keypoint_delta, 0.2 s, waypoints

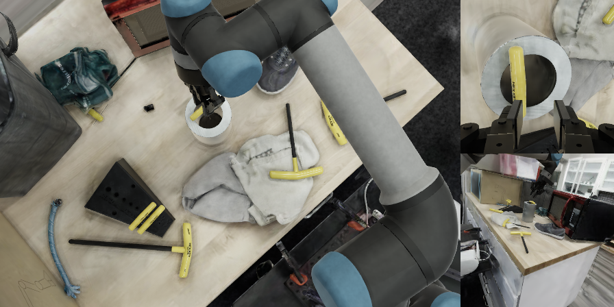R -60 934 183, 4 92 -38, 59 -33 -74, 26. Camera 1154, -1 100 9, 100 1 0

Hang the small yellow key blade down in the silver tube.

R501508503501498498495502505
